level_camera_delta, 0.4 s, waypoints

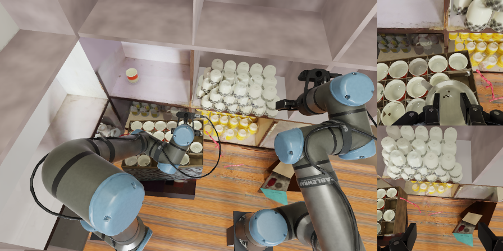R 378 648 452, 4 89 46, 100 -1 -7, 88. L -2 960 531, 4 84 54, 100 0 -9, 32. Camera 1056, 1 86 51, 100 -1 0

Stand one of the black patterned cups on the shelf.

L439504718501500500529
